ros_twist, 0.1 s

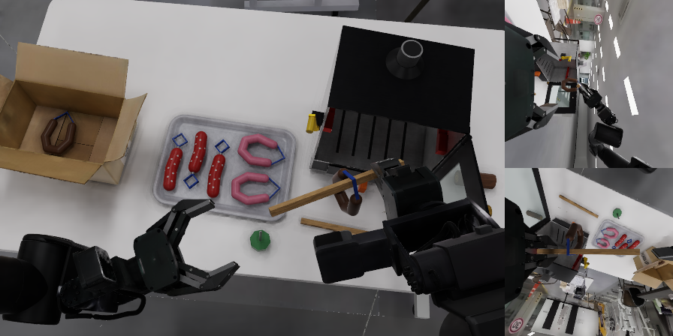R 415 -114 289, 69 21 -70, 61 36 71, 10. L 311 86 235, 53 -83 18, -85 -53 1, 88. Camera 153 21 894, 37 6 -93, 17 -99 0

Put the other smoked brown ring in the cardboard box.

right_twist: {linear: {x: 0.000, y: 0.000, z: 0.000}, angular: {x: 0.00, y: 0.00, z: 0.00}}
right_gripper: {position: 0.000}
left_twist: {linear: {x: -0.003, y: -0.019, z: 0.004}, angular: {x: -0.01, y: -0.03, z: 0.01}}
left_gripper: {position: 0.088}
